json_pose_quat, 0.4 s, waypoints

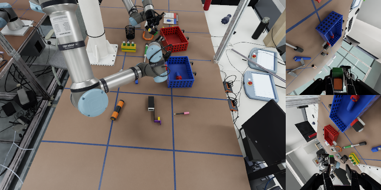R 444 -217 312, 2 88 -47, -57 -38 -73, 53. L 441 -24 271, 25 -93 -27, 64 -5 77, 35. Camera 416 -1124 1014, -3 58 -82, 100 6 1
{"right": {"position": [0.444, -0.217, 0.312], "rotation": [0.492, -0.817, 0.261, 0.145], "gripper": 0.053}, "left": {"position": [0.441, -0.024, 0.271], "rotation": [0.593, 0.717, 0.349, -0.115], "gripper": 0.035}}

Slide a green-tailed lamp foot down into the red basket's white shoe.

{"right": {"position": [0.422, -0.160, 0.328], "rotation": [0.586, -0.725, 0.304, 0.195], "gripper": 0.054}, "left": {"position": [0.439, -0.083, 0.295], "rotation": [0.643, 0.645, 0.391, -0.129], "gripper": 0.000}}
